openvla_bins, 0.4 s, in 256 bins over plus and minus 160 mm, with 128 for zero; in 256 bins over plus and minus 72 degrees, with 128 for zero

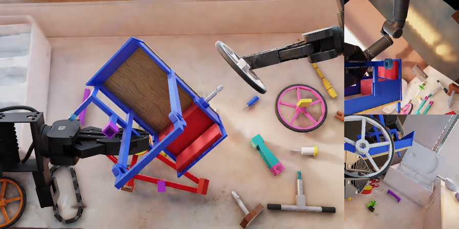R 148 -102 728, -93 21 29, 25 -22 94, 13. L -52 47 649, 100 -1 4, -4 -38 92, 10. Camera 909, -6 -33 -94

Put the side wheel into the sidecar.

110 145 124 125 123 130 0 128 128 128 128 128 128 0
